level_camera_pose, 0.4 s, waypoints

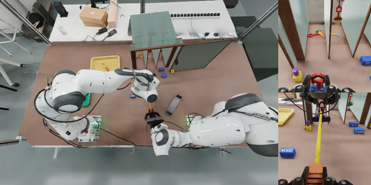R 87 897 139, -12 49 86, 99 0 14, 22. L 49 868 437, -7 64 76, 100 1 9, 25. Camera 1051, -1 95 32, 100 2 0
R522724285488549586599500514022 L512717359493564576600501509025

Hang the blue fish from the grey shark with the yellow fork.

R522724285487550586599500514000 L512717358493564576600502508000
